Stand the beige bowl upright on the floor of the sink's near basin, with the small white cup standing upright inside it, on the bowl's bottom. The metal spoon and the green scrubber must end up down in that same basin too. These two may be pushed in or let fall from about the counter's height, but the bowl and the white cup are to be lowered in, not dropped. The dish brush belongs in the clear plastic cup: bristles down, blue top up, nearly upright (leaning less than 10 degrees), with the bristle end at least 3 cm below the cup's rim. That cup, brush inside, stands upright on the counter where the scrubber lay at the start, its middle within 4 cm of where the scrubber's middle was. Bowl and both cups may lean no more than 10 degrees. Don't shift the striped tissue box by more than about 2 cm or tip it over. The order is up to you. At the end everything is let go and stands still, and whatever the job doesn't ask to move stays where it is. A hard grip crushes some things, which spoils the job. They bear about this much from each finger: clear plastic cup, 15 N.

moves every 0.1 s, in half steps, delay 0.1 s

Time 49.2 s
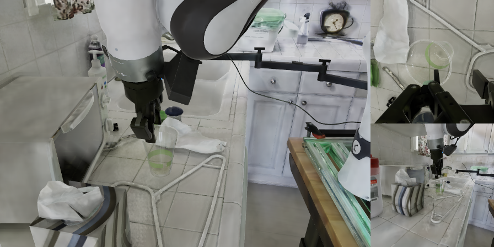C528 R480588396507593536483537409051e580472400

R488490499
R496492502
R501496502
R503498503
R503498503
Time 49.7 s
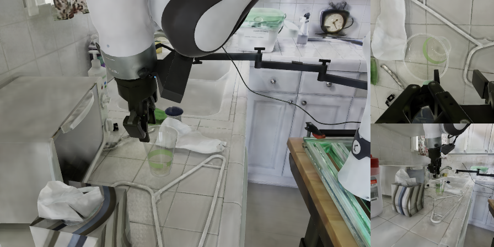C528 R478587395507593535482536408051e578473400

R503498503
R503498503
R503498503
R503498503
R503498503
R504498500
R504498500
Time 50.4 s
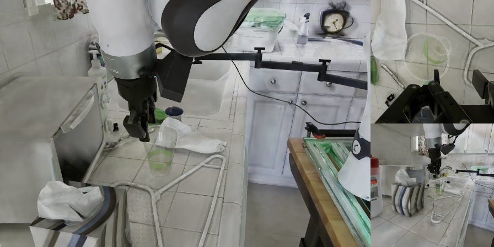C528 R478587395507593535482536408051e579473400

R504498500
R504500500
hold
hold
hold
hold
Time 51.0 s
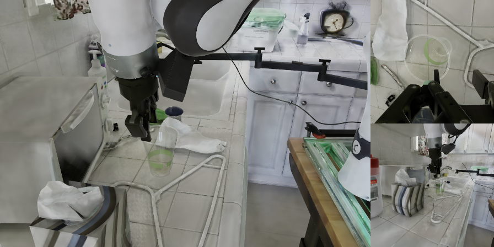C528 R479586395507593535482536408051e579473401

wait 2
R500520509
R504538518
R507566530
R507588541
R501590541
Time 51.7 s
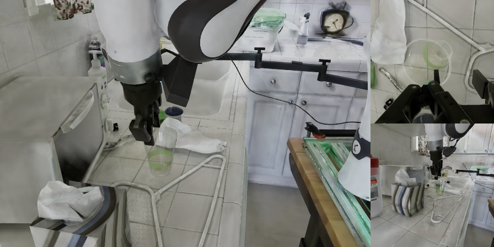C528 R481592398507594533482534408051e578473401

R495584537
R491564528
R487546521
R487528515505502502500
R485516511506502504500
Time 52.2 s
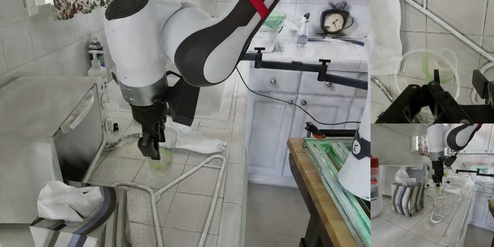C528 R482603402508594533484534407051e575475402

R484510509506502504500
R484510509506502504500
R484510509506502504500
R484510509506502504500
R485510506505502502500
R488508503
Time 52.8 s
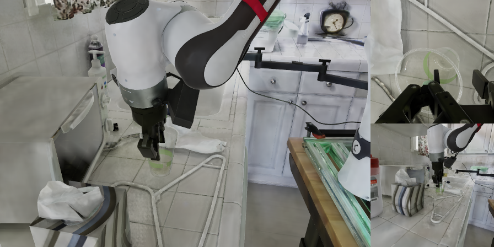C528 R482604403507594534483535408051e574475402

R488504499
R490500498
R494498496
R499496498
R502496499
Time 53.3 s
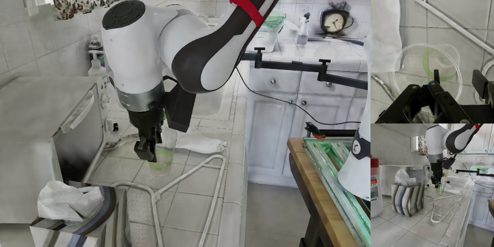C528 R480605403507593535482536408051e573476402

R505498502
R505498502
R505498502
R505498502
R505498502
R504498500
R504498500
hold
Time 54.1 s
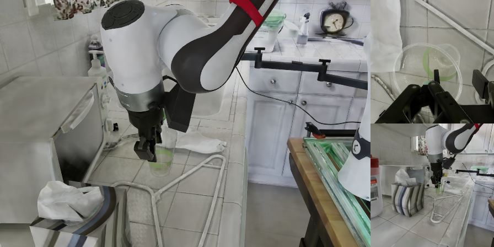C528 R480605403507593535482536408051e572476402

hold
hold
R502498499498500501461
R502498499498500501461
R502498499498500501464
R502498499498500501475
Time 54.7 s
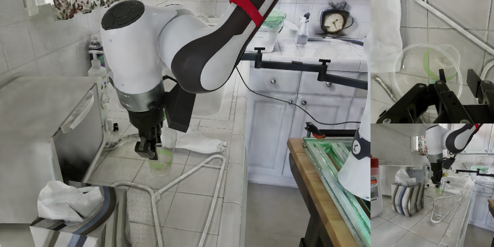C528 R480605403507593535482536408032e572476402

R502498499498500501485
hold
hold
hold
hold
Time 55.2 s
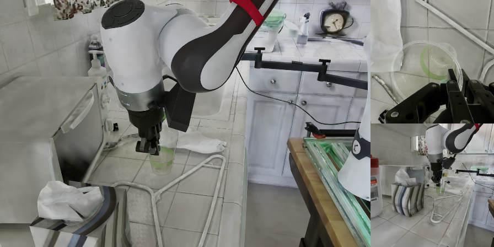C528 R480604403507593535482536408012e573476402

hold
hold
hold
hold
R501498506506500499500
R500494515513500499500
